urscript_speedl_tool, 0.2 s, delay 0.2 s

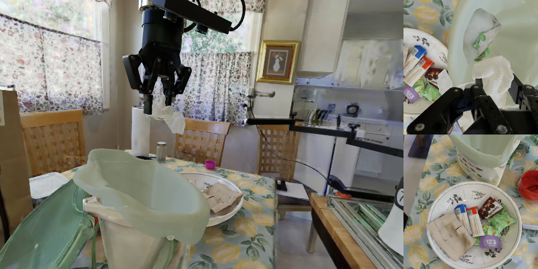R -84 44 416, -1 100 -3, -74 -3 -67, 38. Camera 408, 2 21 98, 100 -8 0

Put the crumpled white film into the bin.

speedl(in_tool([0.033, 0.051, 0.055, 0.00, 0.01, 0.05]), a=5)
rq_move(255)
